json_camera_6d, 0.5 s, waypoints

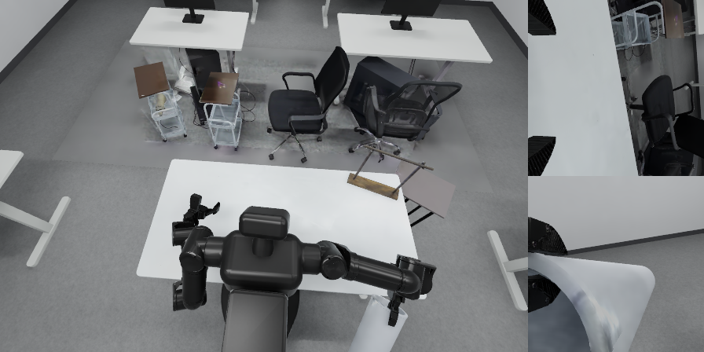R 594 685 1148, -22 98 -4, 20 8 98, 20. L -306 134 1402, 28 -39 88, 94 31 -16, 105. Camera 1488, 1 -50 -86
{"right": {"position": [0.594, 0.685, 1.148], "rotation": [-0.956, -0.205, 0.209, 0.195, 0.083, 0.977], "gripper": 0.020}, "left": {"position": [-0.306, 0.134, 1.402], "rotation": [0.207, -0.868, -0.451, 0.939, 0.306, -0.158], "gripper": 0.105}}

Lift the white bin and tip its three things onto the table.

{"right": {"position": [0.621, 0.617, 1.155], "rotation": [-0.999, 0.053, 0.011, 0.025, 0.259, 0.966], "gripper": 0.000}, "left": {"position": [-0.306, 0.134, 1.402], "rotation": [0.207, -0.868, -0.451, 0.939, 0.306, -0.158], "gripper": 0.105}}
